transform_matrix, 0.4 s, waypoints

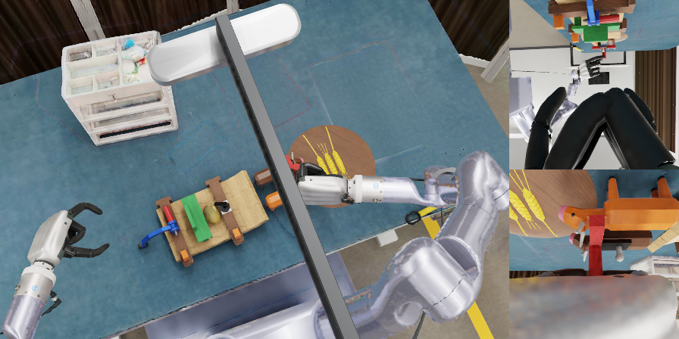R 355 -183 103, 77 9 -63, -10 99 2, 20, tips -12 98 110, -31 113 140, -31 74 86, -43 74 67, -58 71 57. L 338 254 194, -5 -94 -34, 100 -7 3, 63, tips 25 86 130, 44 135 145, 34 77 77, 47 83 63, 62 81 51. Camera -24 59 1262, 33 -12 -94, -35 -94 0
right matrix: -0.631 -0.105 0.769 0.355 -0.052 0.994 0.093 -0.183 -0.774 0.019 -0.633 0.103; gripper: 0.020; thumb: -0.012 0.098 0.110; index: -0.031 0.113 0.140; middle: -0.031 0.074 0.086; ring: -0.043 0.074 0.067; little: -0.058 0.071 0.057
left matrix: 0.052 0.997 -0.052 0.338 0.335 -0.067 -0.940 0.254 -0.941 0.031 -0.338 0.194; gripper: 0.063; thumb: 0.025 0.086 0.130; index: 0.044 0.135 0.145; middle: 0.034 0.077 0.077; ring: 0.047 0.083 0.063; little: 0.062 0.081 0.051

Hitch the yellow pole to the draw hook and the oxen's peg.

right matrix: -0.626 -0.102 0.773 0.354 -0.050 0.995 0.091 -0.183 -0.778 0.018 -0.628 0.105; gripper: 0.034; thumb: -0.013 0.097 0.113; index: -0.032 0.117 0.141
left matrix: 0.052 0.997 -0.052 0.339 0.336 -0.067 -0.939 0.254 -0.940 0.031 -0.339 0.194; gripper: 0.067; thumb: 0.025 0.086 0.129; index: 0.045 0.135 0.145
